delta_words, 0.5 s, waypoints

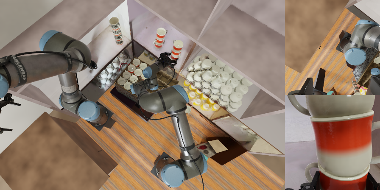R 261 1145 662, 76 25 60, 62 -1 -78, 67. L -471 586 86, 17 98 -2, 11 0 99, 87. Camera 1603, 0 96 28, 100 0 0

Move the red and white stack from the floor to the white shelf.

R down 2 away 1 tipaway 0 open 21 L right 0
